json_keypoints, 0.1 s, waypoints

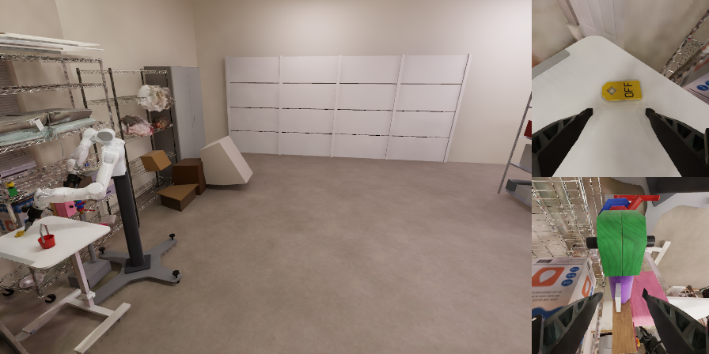R 403 -47 76, 22 49 -85, -86 51 7, 65. L 548 397 23, 56 6 -83, 7 -100 -3, 87. Camera -412 2536 1026, -32 -88 -35, -94 35 0
{"right": {"points": [376.4, -105.3, 177.3, 439.1, -68.6, 72.7, 366.0, -24.9, 79.1]}, "left": {"points": [481.0, 390.1, 121.5, 552.1, 343.9, 21.2, 544.9, 450.4, 23.9]}}

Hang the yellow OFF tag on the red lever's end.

{"right": {"points": [375.9, -105.0, 177.1, 438.9, -68.4, 72.6, 365.4, -24.5, 78.9]}, "left": {"points": [512.2, 386.0, 90.9, 586.3, 342.8, -8.7, 573.8, 449.3, -6.4]}}
